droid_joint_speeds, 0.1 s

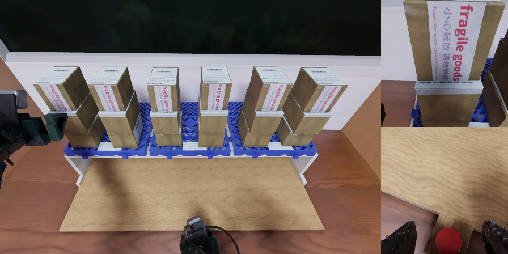R joints 65 91 23 23 30 26, 221 6 48, 72 33 -61, 42 -91 0, 57. L joints 33 79 75 -13 33 7, 403 404 399, 97 0 -24, 0 -100 1, 96. Camera 48 6 713, 71 2 -70, 2 -100 0

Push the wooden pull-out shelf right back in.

[0.00, 0.00, 0.00, -0.01, 0.00, 0.00, 0.41, 0.00, 0.00, 0.00, 0.00, 0.00, 0.00, 0.00]
